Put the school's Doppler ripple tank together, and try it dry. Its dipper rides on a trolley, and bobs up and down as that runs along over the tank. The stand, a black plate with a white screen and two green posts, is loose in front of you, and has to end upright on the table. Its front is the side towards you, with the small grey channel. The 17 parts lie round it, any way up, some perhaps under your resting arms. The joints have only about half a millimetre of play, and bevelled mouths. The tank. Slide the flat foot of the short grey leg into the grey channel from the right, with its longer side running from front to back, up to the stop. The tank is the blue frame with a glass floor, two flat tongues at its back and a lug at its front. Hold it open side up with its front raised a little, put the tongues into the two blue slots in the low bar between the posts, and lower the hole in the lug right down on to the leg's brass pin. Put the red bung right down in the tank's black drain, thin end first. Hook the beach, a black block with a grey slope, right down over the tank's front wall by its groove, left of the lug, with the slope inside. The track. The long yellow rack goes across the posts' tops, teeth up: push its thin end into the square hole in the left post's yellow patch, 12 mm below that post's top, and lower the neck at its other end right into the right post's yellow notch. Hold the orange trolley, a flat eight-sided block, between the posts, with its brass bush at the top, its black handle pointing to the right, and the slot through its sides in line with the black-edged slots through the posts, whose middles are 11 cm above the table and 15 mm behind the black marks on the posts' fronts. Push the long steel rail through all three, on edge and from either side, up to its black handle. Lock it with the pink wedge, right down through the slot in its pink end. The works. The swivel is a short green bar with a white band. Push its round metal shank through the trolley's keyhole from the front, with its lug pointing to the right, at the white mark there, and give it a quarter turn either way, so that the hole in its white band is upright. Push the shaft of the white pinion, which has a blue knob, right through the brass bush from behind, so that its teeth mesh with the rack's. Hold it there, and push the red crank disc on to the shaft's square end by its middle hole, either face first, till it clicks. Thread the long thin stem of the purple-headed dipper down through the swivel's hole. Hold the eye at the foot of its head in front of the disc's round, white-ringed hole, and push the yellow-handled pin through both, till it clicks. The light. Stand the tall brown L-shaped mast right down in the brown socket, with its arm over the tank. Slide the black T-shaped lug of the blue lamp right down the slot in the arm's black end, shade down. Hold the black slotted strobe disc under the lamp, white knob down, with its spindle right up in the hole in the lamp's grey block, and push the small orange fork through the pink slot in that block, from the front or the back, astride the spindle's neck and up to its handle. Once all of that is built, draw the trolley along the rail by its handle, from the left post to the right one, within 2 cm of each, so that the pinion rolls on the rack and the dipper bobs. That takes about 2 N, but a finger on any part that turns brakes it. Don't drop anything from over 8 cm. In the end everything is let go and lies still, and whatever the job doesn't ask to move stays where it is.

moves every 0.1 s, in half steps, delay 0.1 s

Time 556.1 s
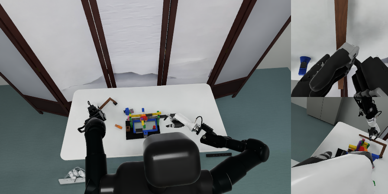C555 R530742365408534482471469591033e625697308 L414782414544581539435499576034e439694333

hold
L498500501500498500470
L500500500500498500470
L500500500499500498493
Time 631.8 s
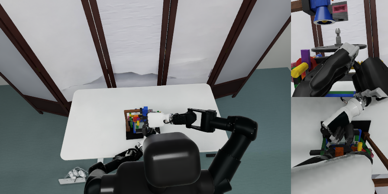C555 R509735361490596525401492491015e601665322 L505756379480466592596511525015e434754297

L502492512
L503494510
L504494512
L503494510
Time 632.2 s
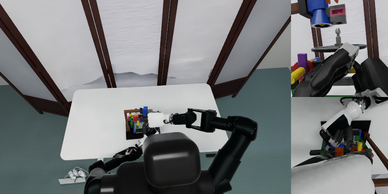C555 R509735361490596525401492491015e601665322 L506755381480465592596511525015e434754299

L502496506
Le499494508
Le499496508
hold
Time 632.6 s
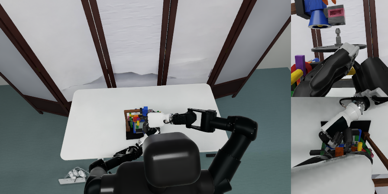C555 R509735361490596525401492491015e601665322 L506754381480465592596511525015e435753300

hold
hold
L498498501
L498494501
L500492500502498499490
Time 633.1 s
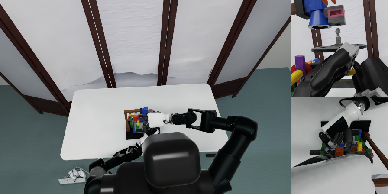C555 R509735361490596525401492491015e601665322 L506754382480465592596511525015e434753300

L500492500
L502490499
L502488499
L500488500
